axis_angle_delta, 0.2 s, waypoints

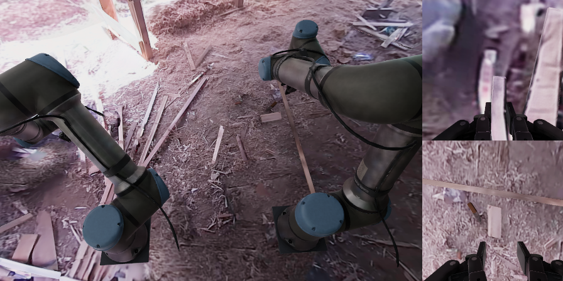R 575 -358 277, 6 -6 -100, -98 -18 -5, 45. L 498 635 39, -15 -4 -99, 22 -98 0, 23. Camera -156 0 1114, 50 -1 -87, -6 -100 -2

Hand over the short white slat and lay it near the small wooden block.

right position: 0.0 0.0 0.0; gripper: 4.5
left position: 0.0 0.0 2.7; rotation: -0.61 0.57 -0.55 0.2; gripper: 0.0
